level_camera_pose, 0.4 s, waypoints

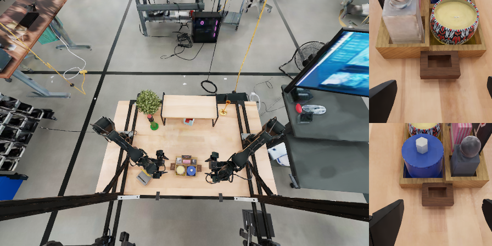R 141 950 116, -70 72 5, 6 -1 100, 69. L -125 986 132, 71 71 -4, -6 0 -100, 78. Camera 1037, 0 91 42, 100 0 0
R535738279430572505506499600069 L469747283571571496494500400078

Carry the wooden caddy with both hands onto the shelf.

R533748279430571504506500600069 L473751283571571496494500400070
